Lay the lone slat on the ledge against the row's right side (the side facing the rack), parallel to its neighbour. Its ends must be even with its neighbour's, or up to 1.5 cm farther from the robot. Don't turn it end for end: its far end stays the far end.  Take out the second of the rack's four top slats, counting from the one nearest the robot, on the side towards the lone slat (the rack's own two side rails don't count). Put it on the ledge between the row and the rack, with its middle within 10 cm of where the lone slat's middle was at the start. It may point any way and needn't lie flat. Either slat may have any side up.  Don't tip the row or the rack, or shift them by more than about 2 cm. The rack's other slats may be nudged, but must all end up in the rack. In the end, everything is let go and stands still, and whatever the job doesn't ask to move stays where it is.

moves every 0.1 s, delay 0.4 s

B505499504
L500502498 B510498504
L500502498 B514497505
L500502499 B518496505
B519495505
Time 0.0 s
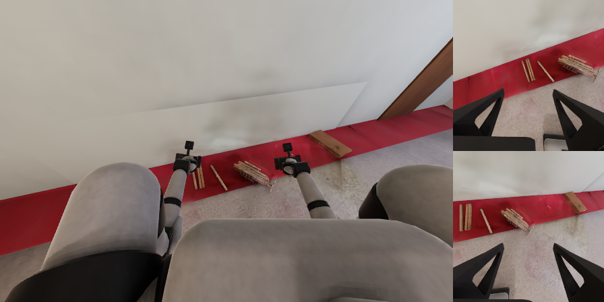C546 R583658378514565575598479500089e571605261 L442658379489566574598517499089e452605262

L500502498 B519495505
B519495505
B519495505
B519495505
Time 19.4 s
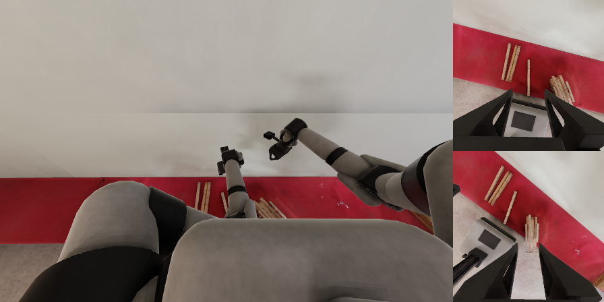C546 R560642369485597520579500561037e590572285 L496663363490591540597500523058e504599268

R501524499e501523499 L500521501e500523501
R502524499e501523499 L500521500e500523501
R502523499e501523499 L499520500e500522500
R501523499e501523499 L499520500e500522501
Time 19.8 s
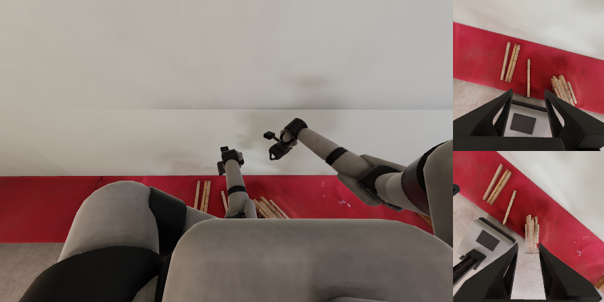C546 R560642369485597519579500561037e590572285 L496663363490591540597500523058e504599268

R501523499e501523499 L500520501e500522501
R501523499e501523499 L500521500e500523501
R501524499e501523499 L500521500e500523501
R501524499e501523499 L500521501e500523501
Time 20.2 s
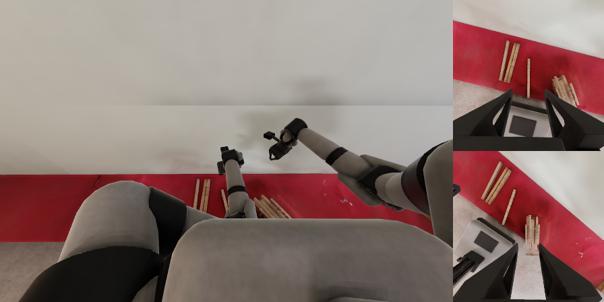C546 R560642369485597519579500561037e590572285 L496663363490591540597500523058e504599268

R501523499e501523499 L500521501e500522501
R502523499e501523499 L500520501e500522501
R501524499e501523499 L499520501e500522500
R501524499e501523499 L499520501e500522500
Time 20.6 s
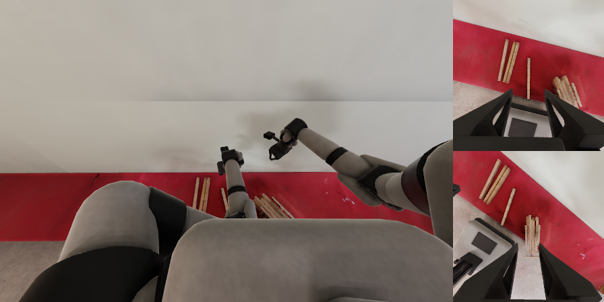C546 R560642369485597519579500561037e590572285 L496663363490591540597500524058e504599268

R501523499e501523499 L499520501e500523500
R501523499e501523499 L499520501e500523500
R502523499e501523499 L500521500e500522500
R502524499e501523499 L500520501e500522500
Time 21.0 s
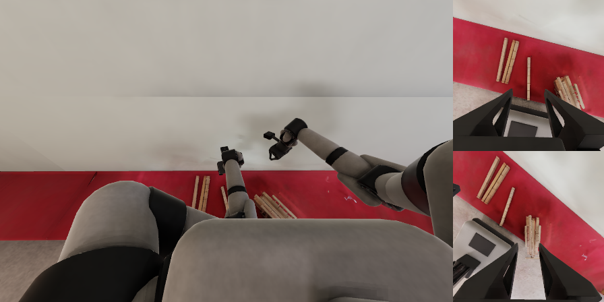C546 R560642369485597519579500561037e590572285 L496663363490591540597500524058e504599268

R501524499e501523499 L500520501e500522500
R501523499e501523499 L499521501e500523500
R501523499e501523499 L499521501e500522500
R501523499e501523499 L499520501e500522500
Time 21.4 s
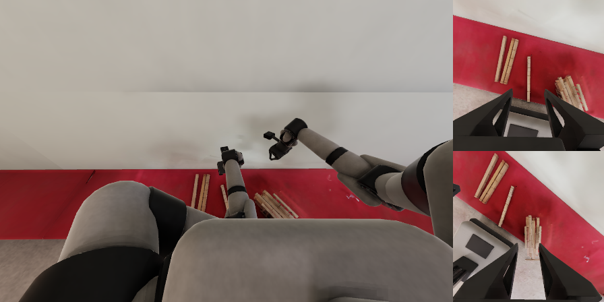C546 R560642369485597519579500561037e590572285 L496663363490591540597500523058e504599268

R501524499e501523499 L500520501e500522500
R501524499e501523499 L500520501e500522500
R501523499e501523499 L499521501e500522500
R501523499e501523499 L499520501e500523500
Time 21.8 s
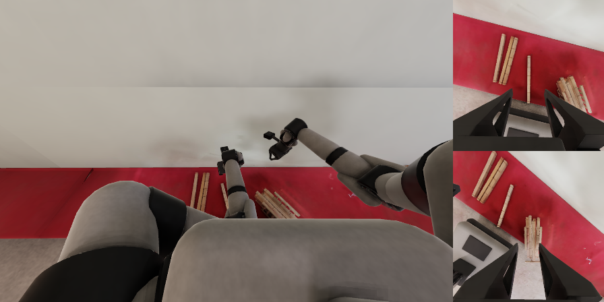C546 R560642369485597519579500561037e590572285 L496663363490591540597500523058e504599268

R501524499e501523499 L499520501e500523500
R501518499e501517499 L499515501e500517500
R502511499e501511499 L499508501e500510500
R501506499e501506499 L500503501e500506500
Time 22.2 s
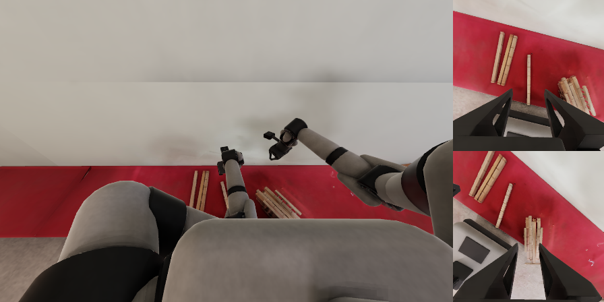C546 R560642369485597519579500561037e590572285 L496663363490591540597500523058e504599268

R500505499e501505499 L500502501e501505500
R499506498e501505500 L501503501e501505500
R500507498e502506499 L499503501e501507500
R500506498e502506500 L499502501e501507500
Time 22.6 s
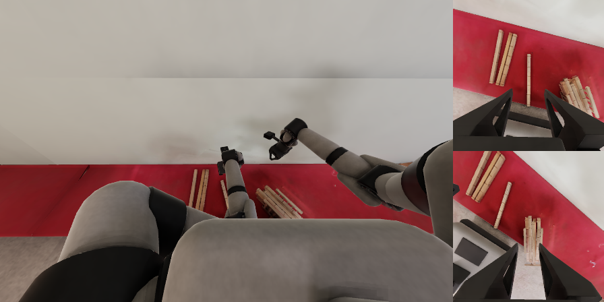C546 R560642369486597520579499561037e590572285 L496663363490591540597500523058e504599268

R501506499e502506500 L498502501e501507500
R503505500e501505499 L500502501e500505500
R502505499e501505499 L500502501e500505501
R501505499e501505499 L499502501e501505500
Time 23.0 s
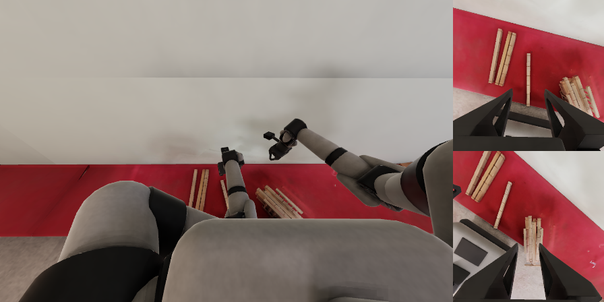C546 R560642369485597519579500561037e589572285 L496664363491591539597500523058e504599268

R500505499e502505500 L499502500e501506500
R499506499e502505500 L499502501e501507500
R500506499e501506500 L498503502e501507501
R503505500e501505499 L500503501e500505501
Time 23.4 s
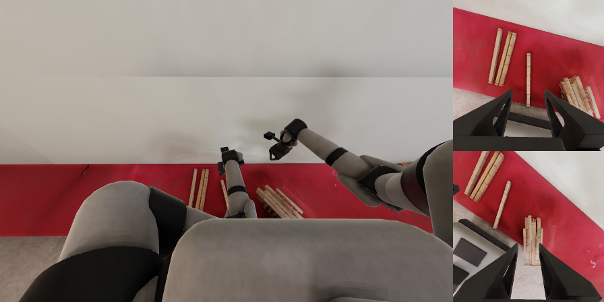C546 R560642369486597520579499561037e590573285 L497664363491592539597500523058e504599268

R501504499e501504500 Le501504501
R501503499e502503500 Le501504500
R500502500e502502500 Le501504500
Re502502500 Le501504500
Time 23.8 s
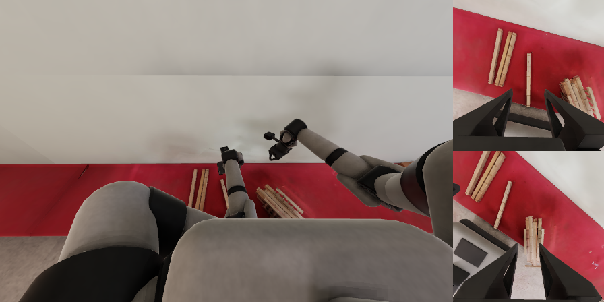C546 R560642369485597519579500561037e590573285 L496664363491591540597500523058e504599268

R500502499e502503500 Le501504500
R500502499
R500502499
R500502500
hold
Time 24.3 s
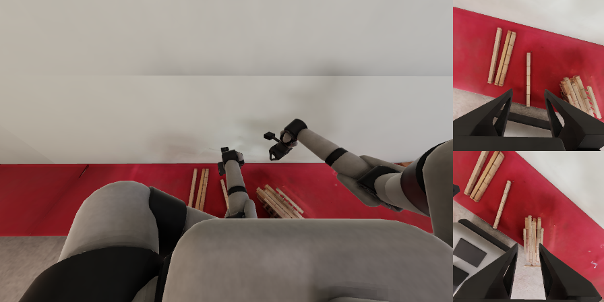C546 R560642369486597519579500561037e589573285 L497664362491592539597500523058e504599268

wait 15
R500508500e500509499 L500508500e500508500
R500515500e500516499 L500516499e500515500
R500522499e500522499 L500522499e500521500
R499525498e500524499 L499524499e500523500
R499525498e500524500 L500524499e500523500
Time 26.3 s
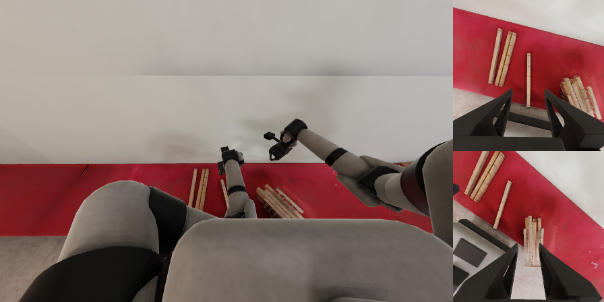C546 R560643369485597519579500561037e589573285 L497664363490591539597500523058e503599268

R499524499e500523500 L500524499e500523500
R499524499e500523500 L500524499e500523500
R499524499e500523500 L500524499e500523500
R500523499e500523500 L500524499e500523500
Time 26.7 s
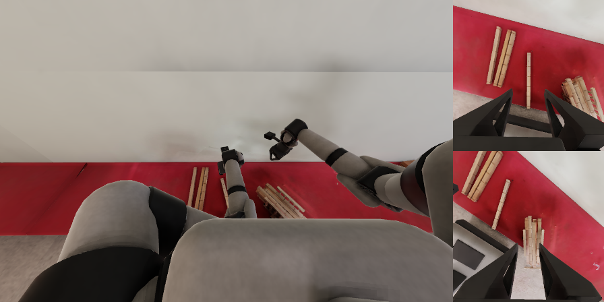C546 R561642369485597519579500561037e590573285 L497663363490591539597500523058e503599268

R500523500e500523500 L500523499e500523500
R500523499e500523500 L500523499e500523500
R500524499e500523500 L500524499e500523500
R500524499e500523500 L500523500e500523500
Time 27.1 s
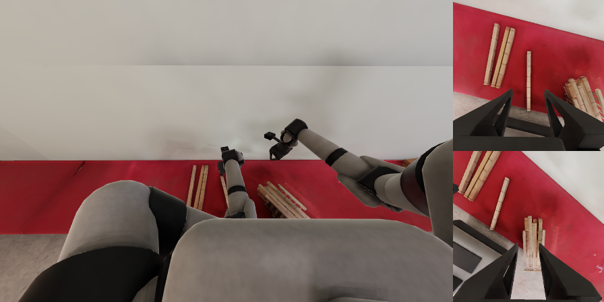C546 R561642369485597519579500561037e590573285 L496663363490591539597500523058e503599268

R500524499e500523500 L500523500e500523500
R500524499e500523500 L501523500e501523500
R500523500e500523500 L501523500e501523500
R500523500e500523500 L500523500e501522500
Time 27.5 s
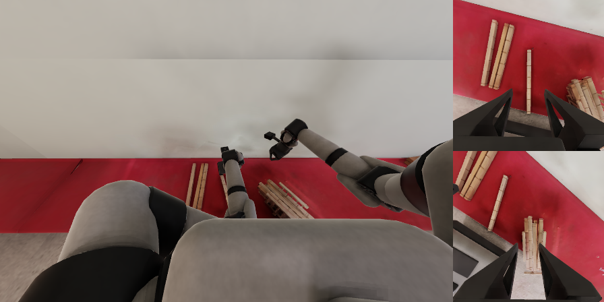C546 R561642369485597519579500561037e590573285 L496664363490591539597500523058e503599268

R500523500e500523500 L500523500e500522500
R501523500e500523500 L500523500e500522500
R501523500e500523500 L501522500e500522500
R500523499e500523500 L501522500e501522500
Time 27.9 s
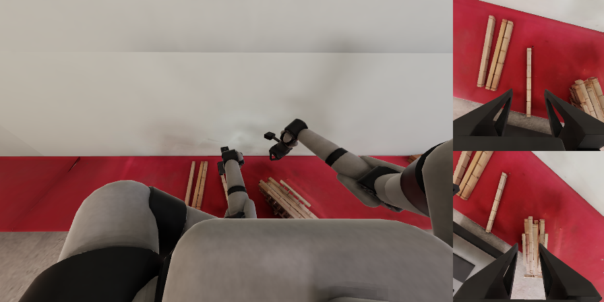C546 R560642369485597519579500561037e590573285 L496664363490591539597500523058e503599268

R500524499e500523500 L501523499e501523500
R500524499e500523500 L500523500e501523500
R500523499e500523500 L500523500e500523500
R500523500e500523500 L500522500e500522500
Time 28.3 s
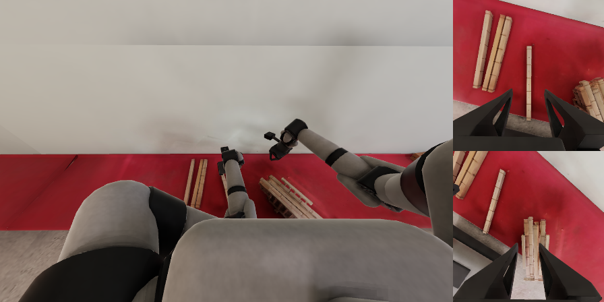C546 R560642369485597519579500561037e590573285 L496664363490591539597500523058e503599268

R500523500e500523500 L500522500e501522500
R500523499e500523500 L500523500e500522500
R500524499e500523500 L500522501e500522500
R500524499e500523500 L501522500e501522500
